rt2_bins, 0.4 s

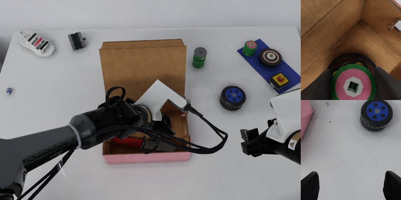R 233 -218 167, 57 18 -80, 31 -95 1, 59. L 307 -3 69, 39 -33 -86, -64 -77 0, 38. Camera 5 1 706, 49 2 -87, 1 -100 -2

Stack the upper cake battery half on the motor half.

0 128 128 128 128 128 128 85 129 127 125 128 128 128 255
